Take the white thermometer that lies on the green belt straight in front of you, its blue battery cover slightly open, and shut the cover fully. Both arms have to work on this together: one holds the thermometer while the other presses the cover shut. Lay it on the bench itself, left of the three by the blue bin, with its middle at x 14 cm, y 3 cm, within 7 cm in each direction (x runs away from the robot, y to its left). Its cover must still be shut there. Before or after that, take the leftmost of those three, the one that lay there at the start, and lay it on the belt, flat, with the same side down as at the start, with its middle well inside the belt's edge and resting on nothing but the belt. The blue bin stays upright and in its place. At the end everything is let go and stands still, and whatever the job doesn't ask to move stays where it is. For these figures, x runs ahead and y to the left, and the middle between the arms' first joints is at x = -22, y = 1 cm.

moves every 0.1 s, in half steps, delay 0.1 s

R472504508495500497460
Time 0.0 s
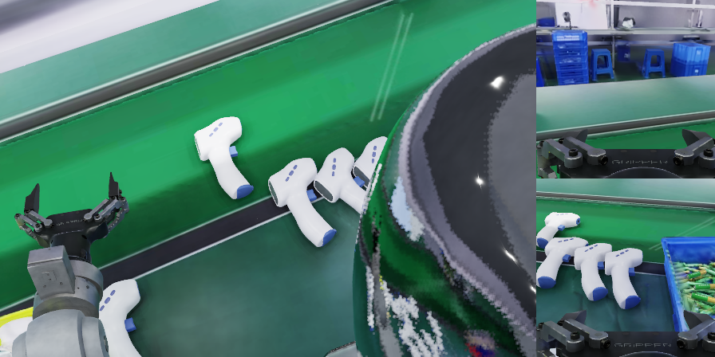C558 R578719368455560566583500556102e620676229 L432713385484523596599498517102e463709223

R443506516491502494460
R423496522493498494470
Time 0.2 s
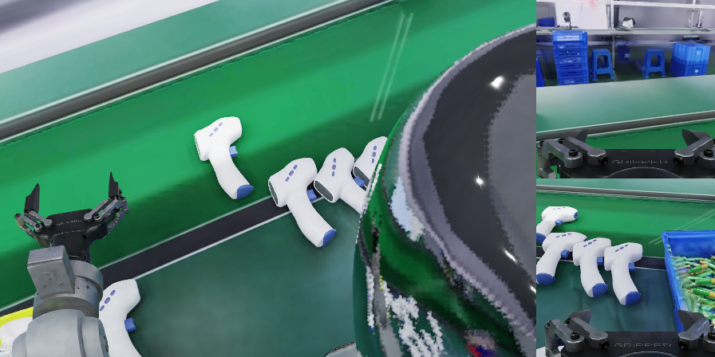C558 R576721369458564565584500555082e623676232 L432713385484523596599498517102e463709223

R422500519493498494489e672414622
R423516505488496489500
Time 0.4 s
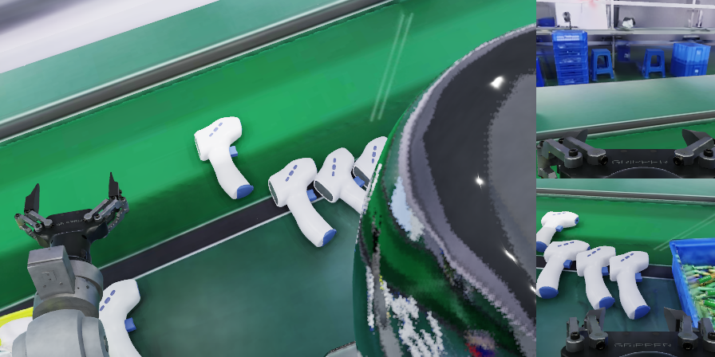C558 R569719373460565565585500553063e633674241 L432713385484523596599498517102e463709223

R421518503486496491500e623432683
R423514507488494491500e580458692
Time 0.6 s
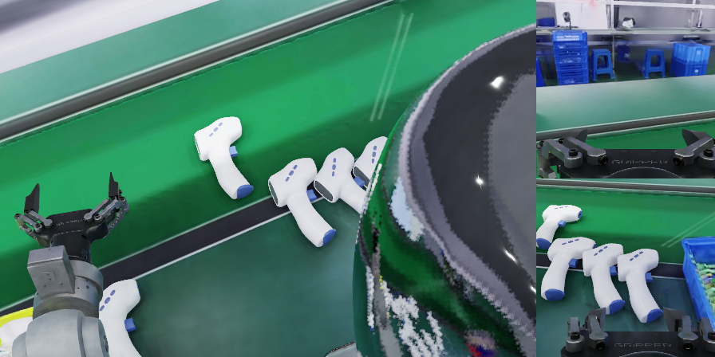C558 R562721374462569561585501552062e648666257 L432713385484523596599498517102e463709223

R426514512488494489500
R427512516490496492500
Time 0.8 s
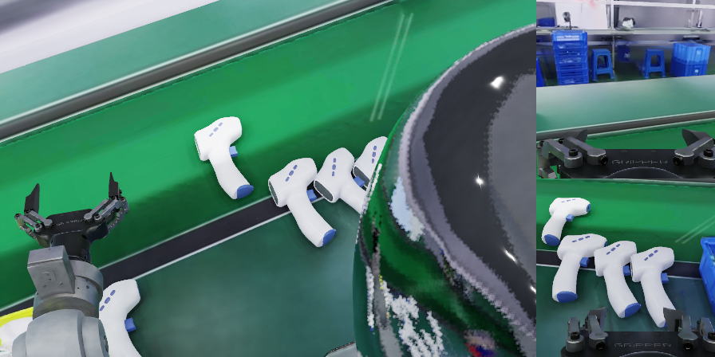C558 R554723374464574557585501553062e655663276 L432713385484523596599498517102e463709223

R430510521492498492500e484514662
R430512519490500490500e467518659
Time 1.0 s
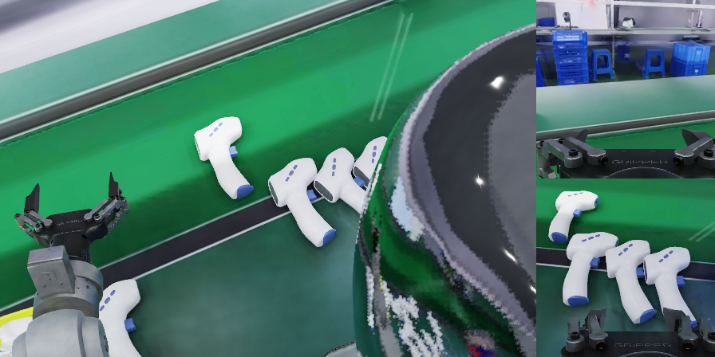C558 R547725375466577553585501553062e655664293 L432713385484523596599498517102e463709223

R434512522490500490500
R428512521490500492500
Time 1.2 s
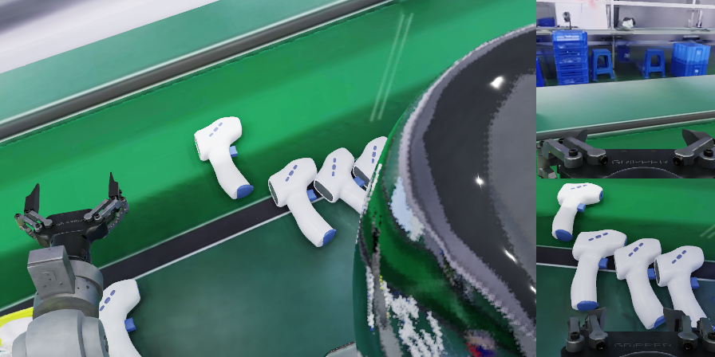C558 R541727377470581550585500552062e651667308 L432713385484523596599498517102e463709223

R428516519488500491500e429530617
R434514520490500492500e429522599
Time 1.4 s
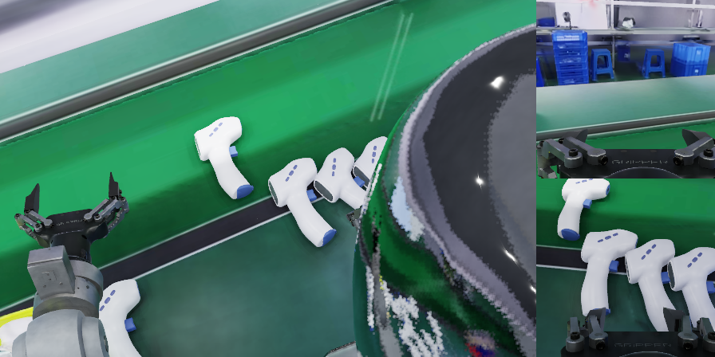C558 R534729378473585545586500552062e644671320 L432713385484523596599498517102e463709223

R457508517495500495500
R465508511495500497500
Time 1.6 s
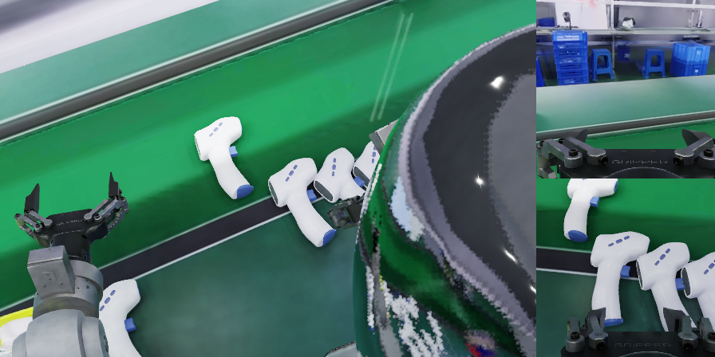C558 R528731379475587542586499552062e638673328 L432713385484523596599498517102e463709223

R468512507493500496500e461502547
R467510509495500497500e464492549
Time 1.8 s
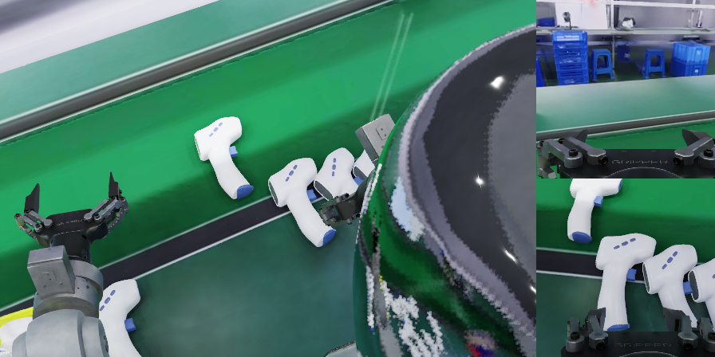C558 R525732380476589540586500552062e634675332 L432713385484523596599498517102e463709223

R477506511497502495500
R478506505497502497500
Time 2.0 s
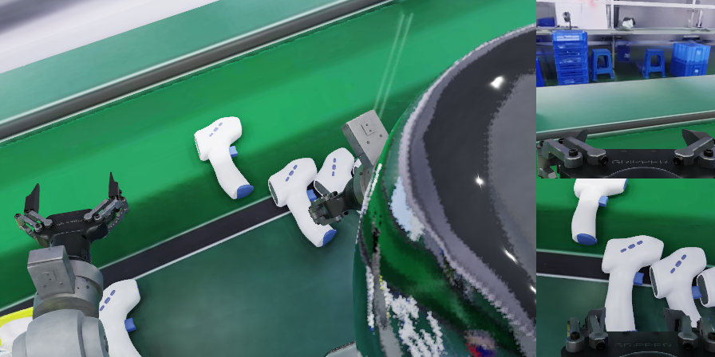C558 R522733381478590538586499551062e630674337 L432713385484523596599498517102e463709223

R481506504496500499500e482482535
R487506503e489468539
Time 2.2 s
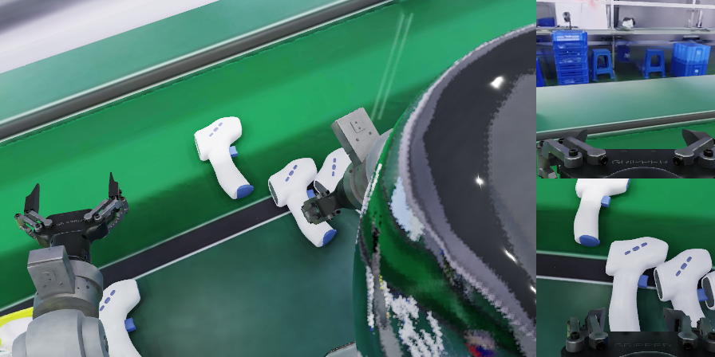C558 R520734381478590537586500551062e628674339 L432713385484523596599498517102e463709223

R494502509499500496500
R493504505
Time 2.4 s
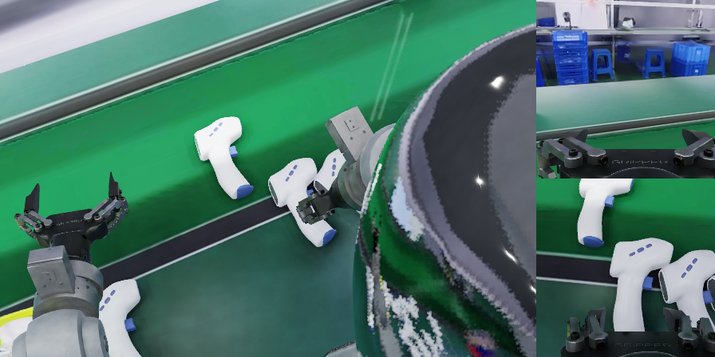C558 R519734381479591536586500551062e627672343 L432713385484523596599498517102e463709223

R487502505
R489504502498500498500e489468532
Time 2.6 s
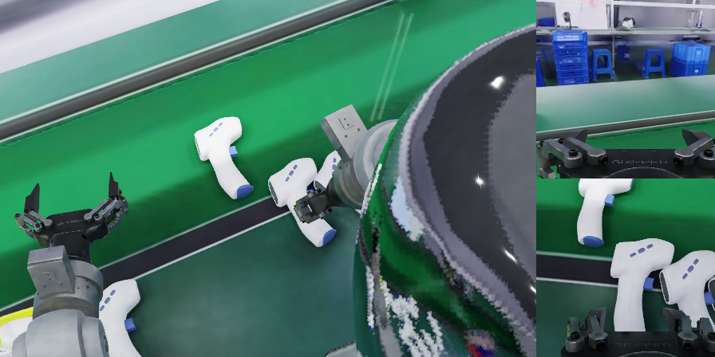C558 R518734381480591536586499551062e625671344 L432713385484523596599498517102e463709223

R494502501e493466531
R500498508
